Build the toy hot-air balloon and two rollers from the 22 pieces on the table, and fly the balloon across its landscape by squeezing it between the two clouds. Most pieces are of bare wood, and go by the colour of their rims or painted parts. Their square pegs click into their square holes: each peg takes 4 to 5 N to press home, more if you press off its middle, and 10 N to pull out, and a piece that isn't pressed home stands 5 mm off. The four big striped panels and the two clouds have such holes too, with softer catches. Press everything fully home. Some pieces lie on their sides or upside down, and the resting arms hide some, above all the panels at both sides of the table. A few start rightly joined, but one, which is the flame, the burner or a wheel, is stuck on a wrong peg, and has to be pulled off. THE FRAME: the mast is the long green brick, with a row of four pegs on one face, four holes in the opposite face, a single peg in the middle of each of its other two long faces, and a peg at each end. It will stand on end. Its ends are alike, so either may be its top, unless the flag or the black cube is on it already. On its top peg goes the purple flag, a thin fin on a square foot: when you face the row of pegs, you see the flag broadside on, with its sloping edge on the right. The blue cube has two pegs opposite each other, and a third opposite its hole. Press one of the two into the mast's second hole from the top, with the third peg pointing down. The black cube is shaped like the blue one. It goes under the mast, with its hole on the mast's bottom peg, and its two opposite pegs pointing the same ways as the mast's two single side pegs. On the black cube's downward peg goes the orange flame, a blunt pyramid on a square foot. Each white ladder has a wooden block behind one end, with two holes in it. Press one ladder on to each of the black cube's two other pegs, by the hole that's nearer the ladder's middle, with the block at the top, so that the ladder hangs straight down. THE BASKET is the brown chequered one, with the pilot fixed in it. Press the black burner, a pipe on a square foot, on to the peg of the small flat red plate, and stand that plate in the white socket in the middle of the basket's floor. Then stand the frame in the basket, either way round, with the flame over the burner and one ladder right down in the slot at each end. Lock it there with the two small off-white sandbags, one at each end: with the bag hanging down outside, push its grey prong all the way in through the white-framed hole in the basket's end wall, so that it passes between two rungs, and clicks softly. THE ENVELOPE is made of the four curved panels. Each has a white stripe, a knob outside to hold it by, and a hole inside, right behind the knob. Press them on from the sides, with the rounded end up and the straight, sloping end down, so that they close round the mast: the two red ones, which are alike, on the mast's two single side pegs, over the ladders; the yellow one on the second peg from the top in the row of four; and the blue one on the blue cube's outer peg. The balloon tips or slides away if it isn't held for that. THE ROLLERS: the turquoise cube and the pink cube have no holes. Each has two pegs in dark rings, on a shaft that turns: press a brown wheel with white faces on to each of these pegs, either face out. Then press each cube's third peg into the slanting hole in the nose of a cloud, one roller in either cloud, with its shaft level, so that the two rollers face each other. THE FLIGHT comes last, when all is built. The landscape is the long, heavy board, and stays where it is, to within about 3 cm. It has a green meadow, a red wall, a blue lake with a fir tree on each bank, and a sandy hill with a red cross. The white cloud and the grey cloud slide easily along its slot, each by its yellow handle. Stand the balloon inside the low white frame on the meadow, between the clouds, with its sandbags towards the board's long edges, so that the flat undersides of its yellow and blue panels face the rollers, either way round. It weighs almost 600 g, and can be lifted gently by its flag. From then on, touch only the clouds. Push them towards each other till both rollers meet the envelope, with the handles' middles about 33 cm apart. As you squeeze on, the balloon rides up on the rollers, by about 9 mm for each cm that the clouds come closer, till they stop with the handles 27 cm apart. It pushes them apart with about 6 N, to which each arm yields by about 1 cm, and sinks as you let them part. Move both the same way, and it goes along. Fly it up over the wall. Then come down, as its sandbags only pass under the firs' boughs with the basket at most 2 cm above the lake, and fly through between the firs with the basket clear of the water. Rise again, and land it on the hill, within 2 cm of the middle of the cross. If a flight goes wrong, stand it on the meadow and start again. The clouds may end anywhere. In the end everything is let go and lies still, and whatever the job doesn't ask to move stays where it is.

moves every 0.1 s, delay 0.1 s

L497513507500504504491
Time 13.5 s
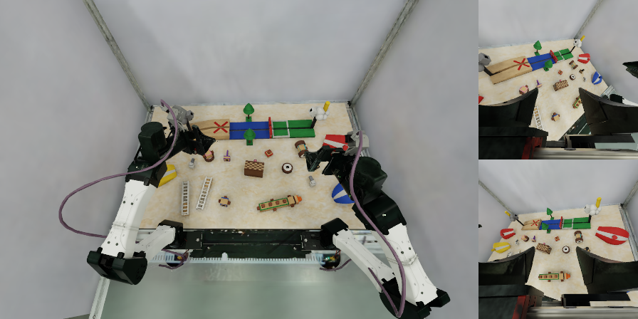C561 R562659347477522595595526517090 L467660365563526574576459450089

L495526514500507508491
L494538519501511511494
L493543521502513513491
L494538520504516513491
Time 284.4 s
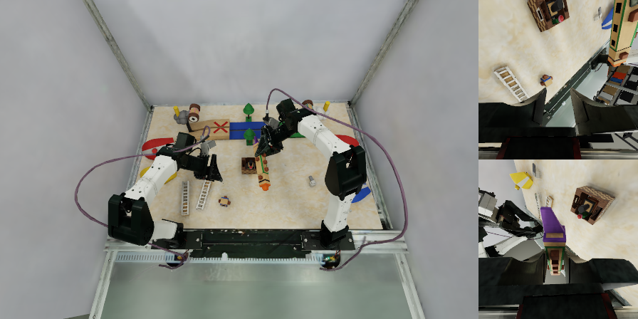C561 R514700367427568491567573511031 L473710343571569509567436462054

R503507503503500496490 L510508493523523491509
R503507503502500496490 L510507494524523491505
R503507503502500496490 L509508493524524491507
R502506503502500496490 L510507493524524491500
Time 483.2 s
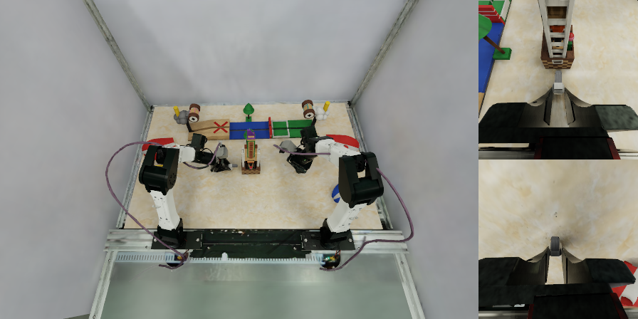C561 R562740370472595515548501588025 L484738373591541499501496400025

R502505500 L500497504
R503502500 L501497504
R503501501 L501497504
R503501500 L501497504
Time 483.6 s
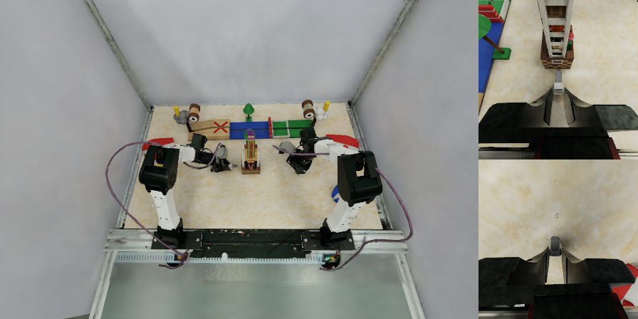C561 R561741370472595514548501588025 L484738373591541499501496400025

R503501500 L500497504
R503501500 L501497504
R504501500 L501497504
R503501500 L501497504
R503501500 L501497504
R503501500 L501497504
R504501500 L500497504
R504501500 L500498503
R503501500 L500499502
R503501500
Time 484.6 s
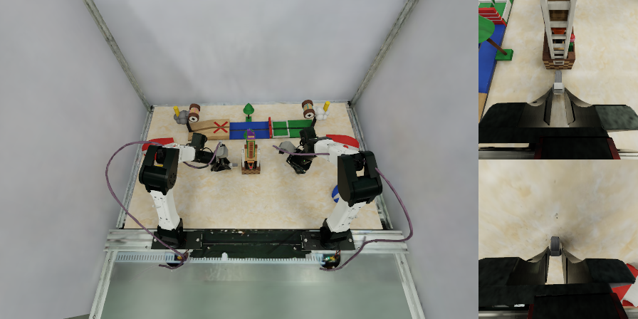C561 R561741370472595514548501588025 L484738374591541500501497400025

R503501499
R503501500500501499532
R504501500500501499532
R503501499500501499529
R503501499
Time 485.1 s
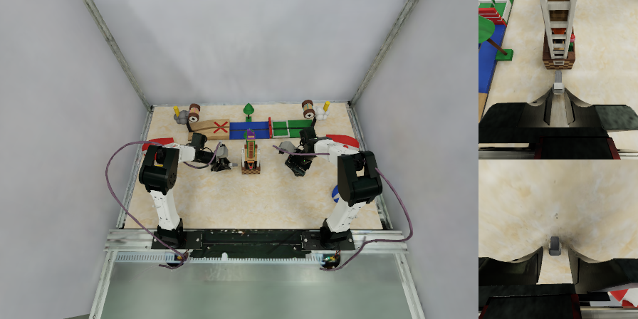C561 R561741370472595514548501588055 L484738374591541500501497400024

R504501499
R504501499
R503501499
R504501499
R504501499
R503501499
R503501499
R503501499
R504501499
R503501499
R503501499
R503501499
R503501499
R503501499
R503500500
R503500500
R506489499
R508477499
R509468498501501500500
R508459500504501502500
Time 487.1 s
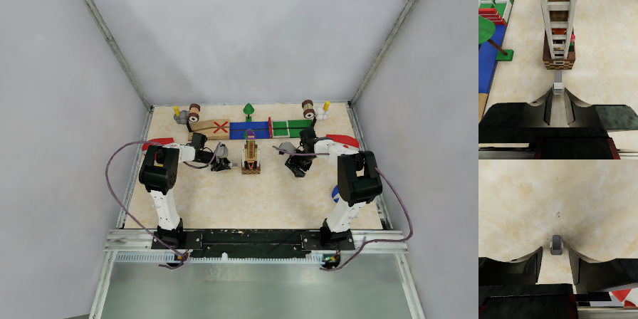C561 R562741367472595511548504588055 L484738374591541500501497400025

R507459505510501509500
R504464507513500515500
R501472505514499520500
R497480501513498523500
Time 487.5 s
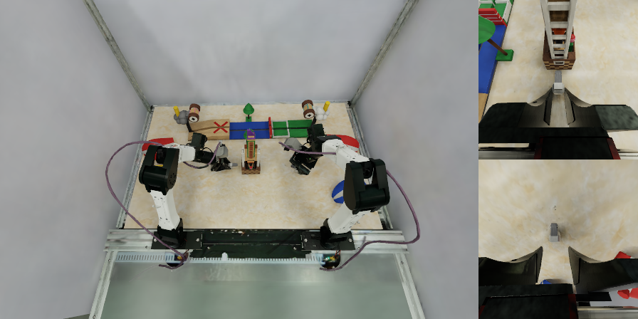C561 R565732368465591521551500586055 L484738374591541500501497400025

R493483501514496524495
R491480505517496525495
R489480509519496525495
R488481510520496526500
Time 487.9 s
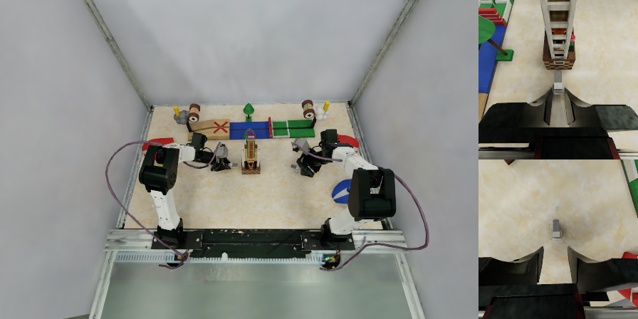C561 R566731366448580529551502586051 L484738374591541500501497400025

R486484512520496526500
R485486512520496526500
R485486513521496526500
R486485513521496526500
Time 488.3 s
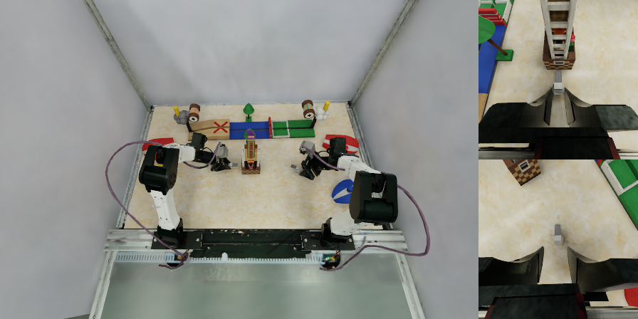C561 R563731367433563538551502586050 L484738374591541500501497400025

R489485513517497520500
R492485511512497514500
R494484510509497508500
R496486507506498506500
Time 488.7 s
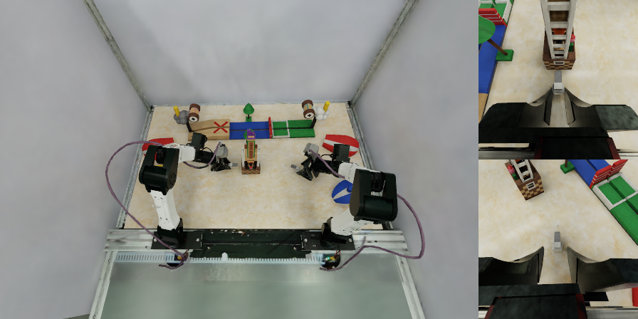C561 R562730369425549544550498587050 L484738374591541500501497400025

R497490504504498505500
R498491502503499504500
R498492501502499504500
R498493501502499504500
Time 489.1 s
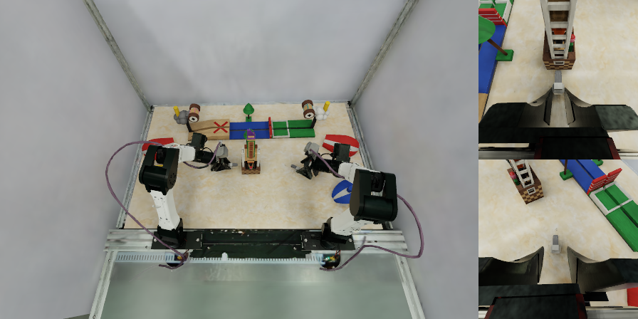C561 R561729370424548545549497587050 L484738374591541500501497400025

R498493501501499504500
R498493500501499504500
R498494500501499504500
R498494500501499504500
R498494500501499504500
R498494500501499504500
R498494500501499504500
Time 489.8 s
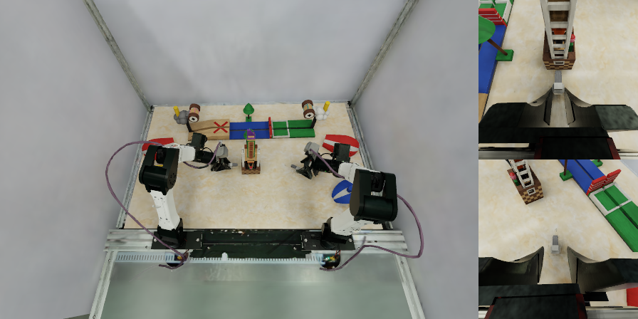C561 R561729370424547545549497587050 L484738374591541500501497400025

R499494500501499503500
R499496500
R500497501
R500498501
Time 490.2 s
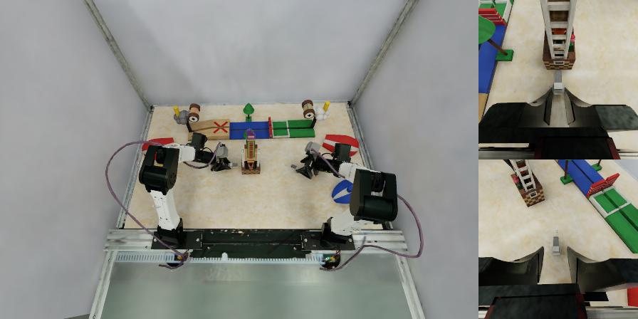C561 R561728370422545544549498587050 L484738374591541500501497400025

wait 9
R500508501
R500515501
R500520501
R500517499
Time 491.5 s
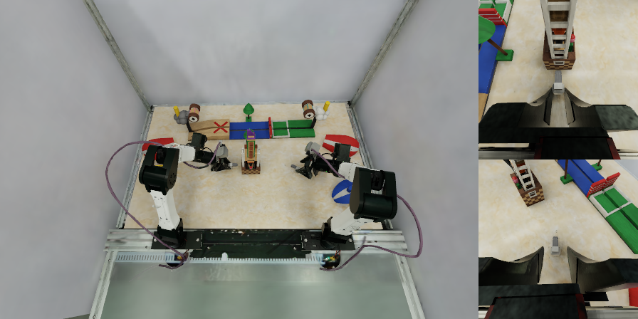C561 R561731370422545544548499587050 L484738374591541500501497400025

R500515498
R500512498
R500513498
R500514497
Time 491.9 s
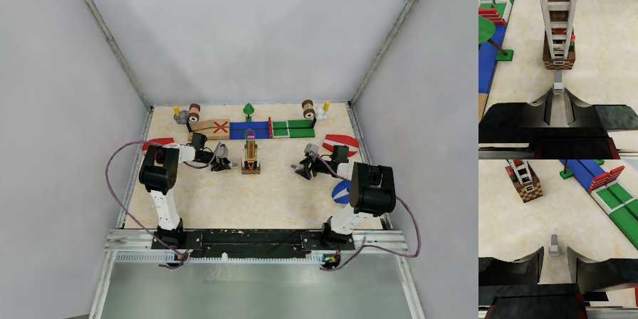C561 R561734371422544544549498587050 L484738374591541500501497400025

R499511497501499500500
R500510497
R499511497
R499511496
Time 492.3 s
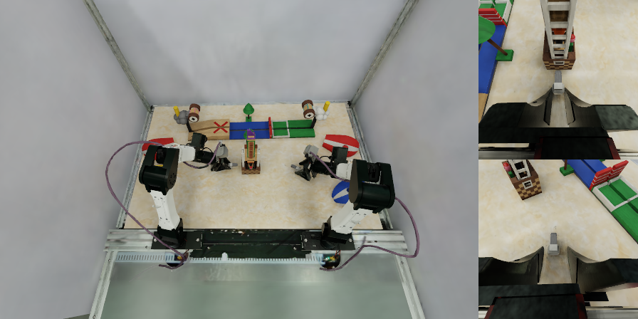C561 R561736371422544544549498587050 L484738374591541500501497400025

R499509495
R499506496
R499504497
R499504496
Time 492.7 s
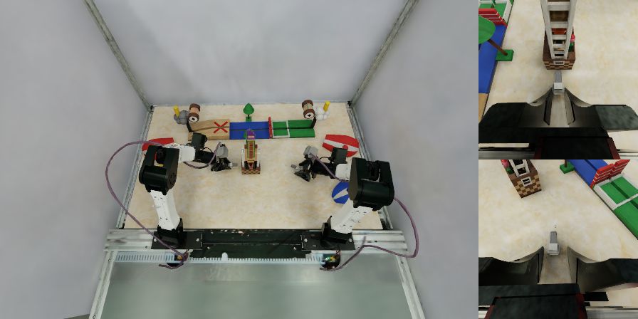C561 R561738371422544544548498587050 L484738374591541500501497400025

R499504496
R499504495
R499504495
R499504495
R499504495
R499504495
R499504495
R499504495
R499504496
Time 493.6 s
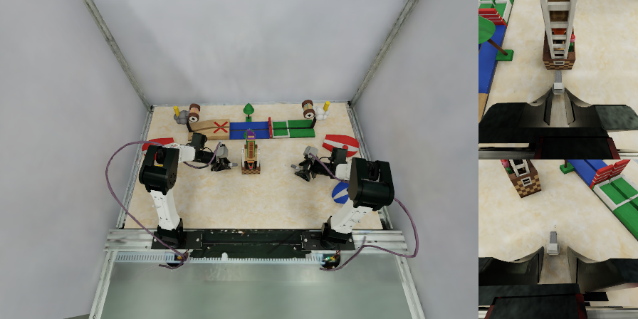C561 R561738370422544544548498588050 L484738374591541500501497400025

R500503498
hold
hold
R500501500500500500460
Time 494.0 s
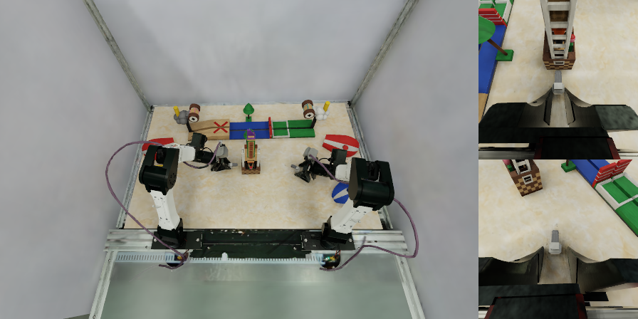C561 R561739370422544544548498588050 L484738374591541500501497400025

R500500499500500500460
R500500499500500500463
R500501499500500500477
R500500500500500500477
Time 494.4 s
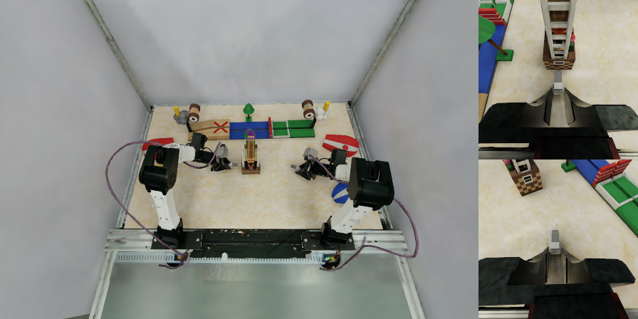C561 R561739370422544544548497588024 L484738374591541500501497400025

R500500500500500500477
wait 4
R500489500
R500477500
R500466500
R500456503
R497451506502494499490
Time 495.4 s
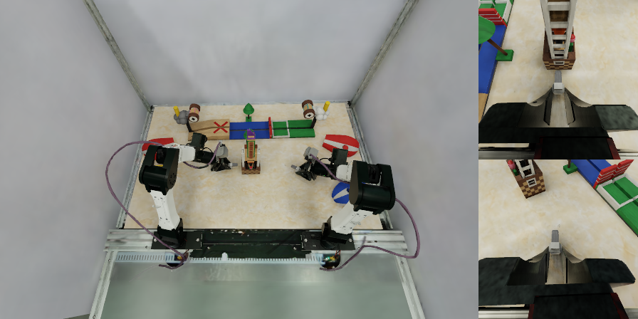C561 R561733369422544544548498588024 L484738374591541500501497400025

R493450506501488500490
R479471505499481500490
R466492502498477501490
R468507495495482501490
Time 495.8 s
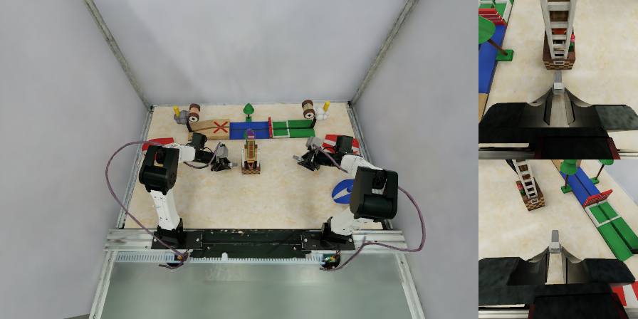C561 R558721374417543536536492593024 L484738374591541500501497400025

R465516494494481501490
R466512501498481500490
R472503508501485501490
R467506506502482501490
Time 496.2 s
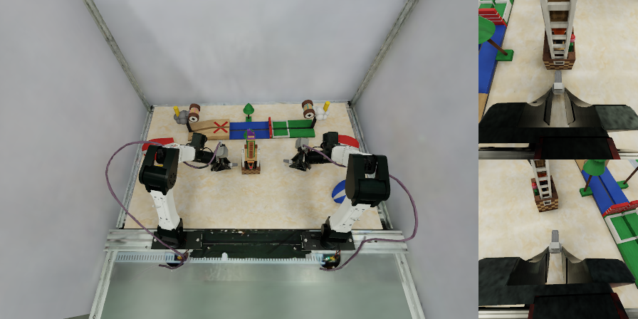C561 R548729374412545517518498598024 L484738374591541500501497400024

R467507502501482501490
R471504503501484501490
R471505500500488501490
R475503496499493501490
